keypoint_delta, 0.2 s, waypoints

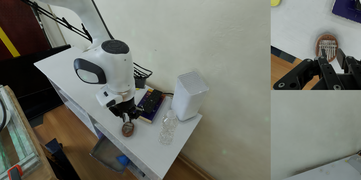R -51 504 331, 2 100 2, 98 -2 -21, 26. Camera 577, -2 70 71, 100 3 0

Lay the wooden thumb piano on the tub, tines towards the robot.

R499509491491500496500502496
